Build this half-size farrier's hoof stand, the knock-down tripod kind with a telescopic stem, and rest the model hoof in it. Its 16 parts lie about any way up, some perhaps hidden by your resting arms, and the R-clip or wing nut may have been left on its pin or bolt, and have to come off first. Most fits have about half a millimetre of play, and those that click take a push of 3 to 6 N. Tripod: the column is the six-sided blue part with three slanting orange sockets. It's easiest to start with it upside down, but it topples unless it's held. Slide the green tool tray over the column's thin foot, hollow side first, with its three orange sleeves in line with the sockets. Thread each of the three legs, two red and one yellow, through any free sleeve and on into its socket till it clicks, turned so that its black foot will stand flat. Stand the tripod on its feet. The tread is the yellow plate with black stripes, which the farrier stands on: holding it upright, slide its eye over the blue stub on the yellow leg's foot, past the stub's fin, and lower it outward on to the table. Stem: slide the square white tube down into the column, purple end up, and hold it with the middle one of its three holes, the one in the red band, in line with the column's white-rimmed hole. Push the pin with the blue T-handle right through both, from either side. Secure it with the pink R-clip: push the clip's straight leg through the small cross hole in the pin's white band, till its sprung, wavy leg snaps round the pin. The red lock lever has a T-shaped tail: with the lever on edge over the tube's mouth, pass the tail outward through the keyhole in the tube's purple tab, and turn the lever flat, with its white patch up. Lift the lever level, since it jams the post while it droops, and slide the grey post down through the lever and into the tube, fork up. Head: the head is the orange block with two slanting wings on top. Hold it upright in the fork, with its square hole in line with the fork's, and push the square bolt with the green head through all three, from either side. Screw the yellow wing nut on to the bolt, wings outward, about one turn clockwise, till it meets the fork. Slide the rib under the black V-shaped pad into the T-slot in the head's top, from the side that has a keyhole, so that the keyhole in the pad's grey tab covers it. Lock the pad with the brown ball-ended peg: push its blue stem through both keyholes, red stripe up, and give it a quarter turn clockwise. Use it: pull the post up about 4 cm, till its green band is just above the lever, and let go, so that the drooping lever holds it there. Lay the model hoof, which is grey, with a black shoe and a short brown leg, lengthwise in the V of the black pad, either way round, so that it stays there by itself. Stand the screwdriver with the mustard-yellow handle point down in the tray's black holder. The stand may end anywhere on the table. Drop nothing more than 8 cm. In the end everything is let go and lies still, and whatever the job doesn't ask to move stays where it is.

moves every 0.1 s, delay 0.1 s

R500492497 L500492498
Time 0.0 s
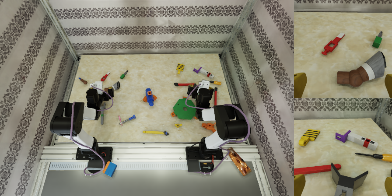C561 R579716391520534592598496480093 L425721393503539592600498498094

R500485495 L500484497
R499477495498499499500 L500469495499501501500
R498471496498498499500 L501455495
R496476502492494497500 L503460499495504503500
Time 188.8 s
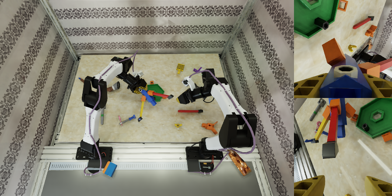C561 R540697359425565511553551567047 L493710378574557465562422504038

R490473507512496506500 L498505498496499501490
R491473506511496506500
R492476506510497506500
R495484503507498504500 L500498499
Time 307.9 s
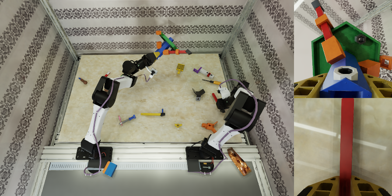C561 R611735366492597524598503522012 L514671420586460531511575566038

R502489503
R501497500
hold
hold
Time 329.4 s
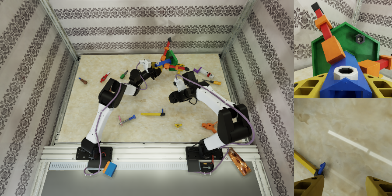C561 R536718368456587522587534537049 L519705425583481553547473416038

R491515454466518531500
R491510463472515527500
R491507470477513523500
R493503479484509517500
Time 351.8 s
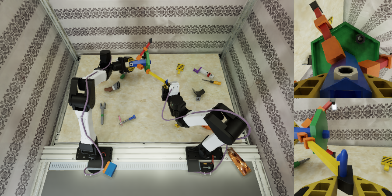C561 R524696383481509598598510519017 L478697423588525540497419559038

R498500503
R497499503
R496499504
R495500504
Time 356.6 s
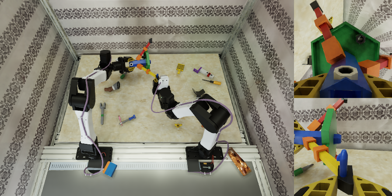C561 R511697393480509598598509519017 L477697423588525540496419559038

R493499504500499500500 L504499497499502500490
R493499503 L504499497
R493499503 L505499496
R493499503 L507499495499503499490
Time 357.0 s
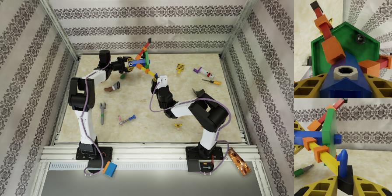C561 R509697394481509598598509518017 L476697424588526541496419559038

R493499502 L508499494499504499490
R495499501 L508498494499504499490
R496499500 L508498494499504499490
R497499500 L508499494499504499490
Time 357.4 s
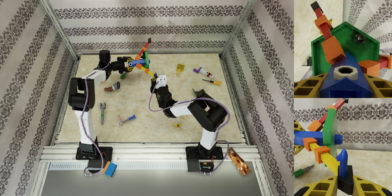C561 R508697395481509598598509518017 L476698424588526541496420559038

R497499500 L508498494500504499490
R497498500 L508498494500504499490
R498499500 L508498494500504499490
L507498495500504499490
L506499496500503499490
L504499497
L503498498
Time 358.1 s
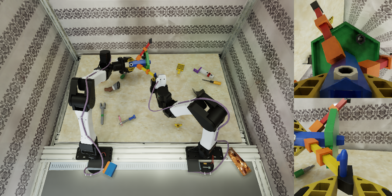C561 R508697395481509598598509518017 L477698423588525539496420560038

L503498498
L503499498
L503499498
L503499498
L503498498
L503499498
L503499498
L502499498
L502499498
R499499500500499501531 L502498498
R500499500500499501531 L502499498
R500499500500499500518
L489501509500495502490
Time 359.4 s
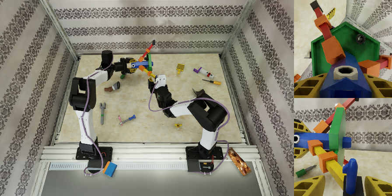C561 R507697395479509597597510520047 L482697419592524532499420560038

R503500501 L483502514501492503490
R503500501 L482502515501491503490
R504500496 L485502513501492503490
R504500491 L491502510501494502490
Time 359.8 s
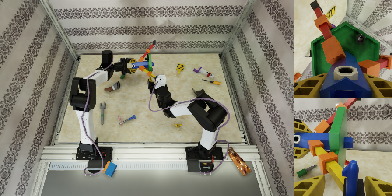C561 R507697395478509597597510521047 L481697420591524533499420560038

R510499480500502500500 L497501505500497502490
R516498470500503500500 L501500502
R536495473499509499500 L502499500
R555489484500516499500 L502498500
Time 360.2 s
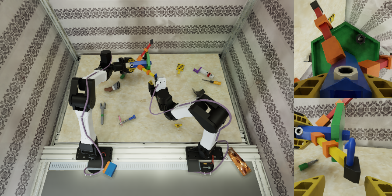C561 R508699390477511597597508522047 L478698422589526537497421561038

R565491502500521499500 L502497500
R566501513498522498500 L502496500
R568509523496522497500 L502496501
R569511526496521498500 L501496501
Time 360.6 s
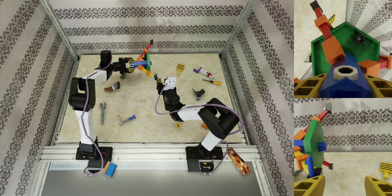C561 R523693391492507599599510507047 L478698422589526537498421561038

R569511525497520498500 L501498501501500500490
R564511523497518499500
R546511516498513499500 L501501500502499502490
R532508511498508499500 L501500501503500504490
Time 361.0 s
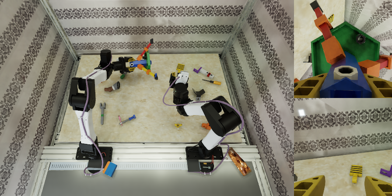C561 R545694400514508599598510486047 L478697422589526538498420560038

R516504505499504500500 L503499498507502510490
R507500502 L506497495510504515490
L509495488514508520490
L511493481516512524490
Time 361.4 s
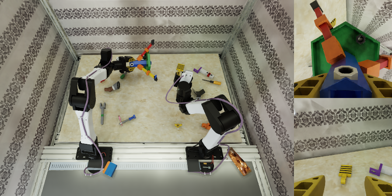C561 R551696402519509598598509480047 L479698423587531538506416555038

L510489472517516527490
R502500501 L507484466518519528490
L503479457518522528490
L500474450518525527490
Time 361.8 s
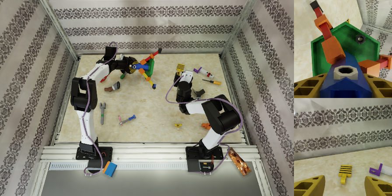C561 R551696402519509598598509480047 L482700419582548531535415539038

L498468442517529526490
L497464438516531525490
L494463431515535523490
L491465424512537522490
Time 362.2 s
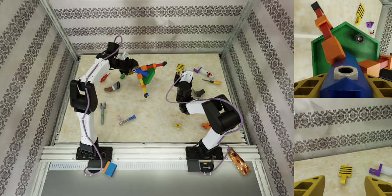C561 R551695402519509598598510480047 L482695408573565521564424512038

L489470420510539521490
L489474419509540520490
L495483428509540518490
L500490438510540516490
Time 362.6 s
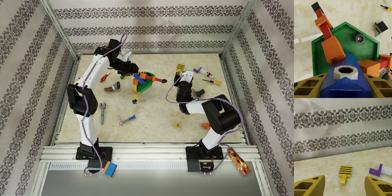C561 R551695402519509598598510480047 L481689393563577508576440475038

L508500452512540514490
L513508463513540513490
L517515470513540513490
L518523475512539513490
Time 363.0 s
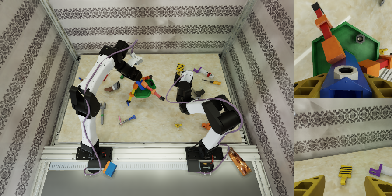C561 R551695402519509598598510480047 L486687384554584501565459436038

L518532477510539514490
L517535478510539515490
L517533479511539515490
L516529479512540514490
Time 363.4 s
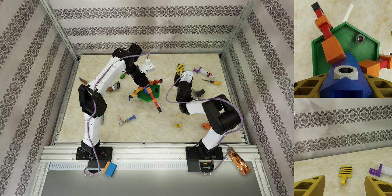C561 R551695402519509598598510480047 L495694381545589497537478410038

L515527479512539513490
L515526480511539513490
L510524483509533512490
L506521485507527512490
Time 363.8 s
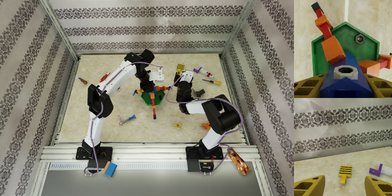C561 R551695402519509598598510480047 L504701378536593496500496400038

L497516487503518510490
L491511490501511509490
L488509491499505508490
L488508491497502508490
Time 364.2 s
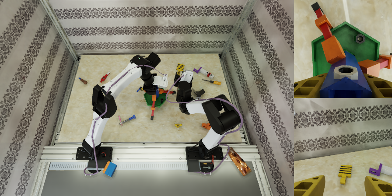C561 R551696402519509598598509480047 L508703377533594497482503402038

L489508491497501507490
L489508490496501507490
L489508490496501507490
L490507489495500506490
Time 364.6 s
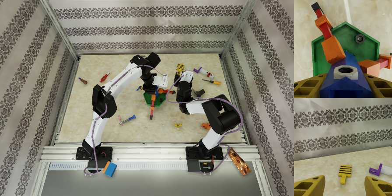C561 R551696402519509598598509480047 L507703377531595498480505402038

L492506490495500505490
L494506492496500504490
L496504495497500502490
L498502497
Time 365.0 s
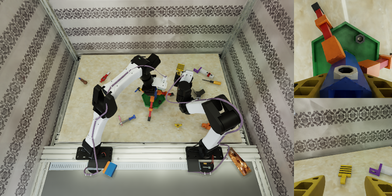C561 R551696402519509598598509480047 L505705375527596495480501402038

hold
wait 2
L499504499
L499507499
L500510500
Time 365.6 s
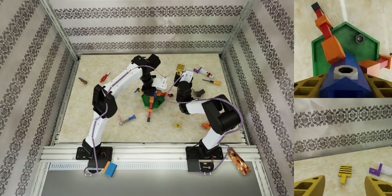C561 R551696402519509598598509480047 L505706374526596494480499402038

L502508502
L504506505503499497490
L505502506504499496490
L505500506504500496490
